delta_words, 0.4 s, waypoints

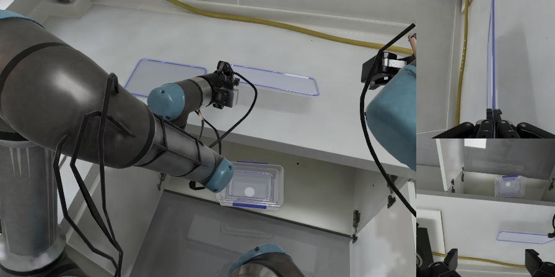R 270 395 348, 9 87 49, -98 0 19, 88. L 23 688 654, 50 54 68, -18 83 -53, 4. Camera 813, -6 83 56, 100 7 0

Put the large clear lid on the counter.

L left 5 down 50 near 17 tipaway 0 close 4
